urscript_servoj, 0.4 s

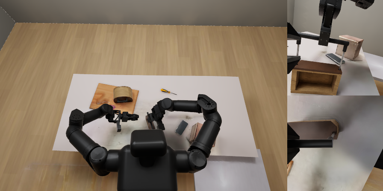R joints 96 -145 -67 -106 32 -27 44, 301 -26 186, -8 28 -96, -29 91 30, 14. L joints 113 128 67 -82 -40 -40 31, 326 86 186, 2 -96 -28, -25 26 -93, 29. Camera 6 3 1375, 40 2 -92, 1 -100 -2
servoj([1.6719, -2.5327, -1.1653, -1.8576, 0.5527, -0.4740, 0.7634]) # right
rq_move(222) # right
servoj([1.9649, 2.2347, 1.1680, -1.4385, -0.7023, -0.7015, 0.5481]) # left
rq_move(187) # left

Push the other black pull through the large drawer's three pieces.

servoj([1.6905, -2.5442, -1.1559, -1.8370, 0.5775, -0.4693, 0.7459]) # right
rq_move(255) # right
rq_move(186) # left
